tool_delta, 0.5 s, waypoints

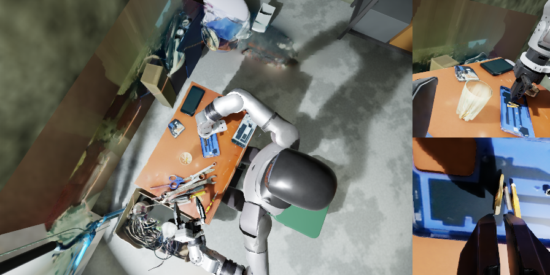R -2 908 202, 0 100 0, 29 0 -96, 5. L -68 742 -76, -25 1 97, 91 -34 24, 77. Camera 933, 0 98 21, 100 0 0

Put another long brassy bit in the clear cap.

R501499512500500501499 L500500500500500500501
